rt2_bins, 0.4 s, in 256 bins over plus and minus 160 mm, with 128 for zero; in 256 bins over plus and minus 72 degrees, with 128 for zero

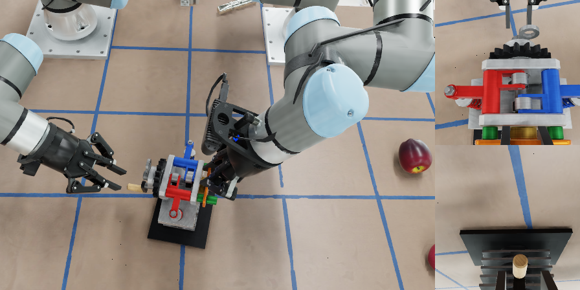R 558 -147 107, 13 70 -70, -98 18 0, 31. L 596 45 213, -8 -46 -88, -98 18 -1, 25. Camera 866 18 799, -50 6 -87, 2 100 6

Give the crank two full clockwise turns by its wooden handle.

0 129 132 125 128 128 128 164 128 128 128 128 128 128 221
